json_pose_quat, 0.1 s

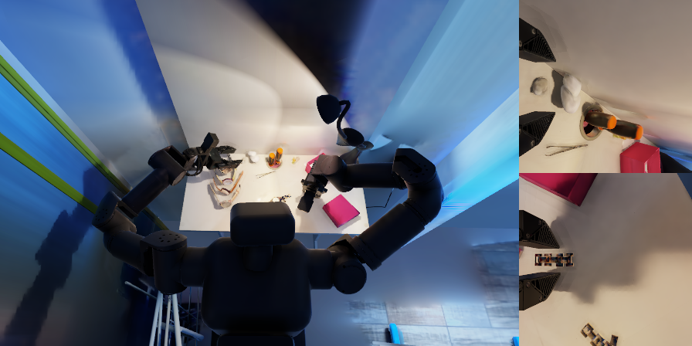R 377 -221 18, 16 -8 -98, 42 91 0, 29. L 529 104 63, 41 -72 -56, -87 -50 0, 59. Camera -144 -11 1173, 47 1 -88, 2 -100 0
{"right": {"position": [0.377, -0.221, 0.018], "rotation": [0.089, 0.213, 0.973, -0.020], "gripper": 0.029}, "left": {"position": [0.529, 0.104, 0.063], "rotation": [0.233, 0.765, -0.444, 0.405], "gripper": 0.059}}

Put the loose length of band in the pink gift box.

{"right": {"position": [0.377, -0.222, 0.011], "rotation": [0.089, 0.217, 0.972, -0.021], "gripper": 0.004}}
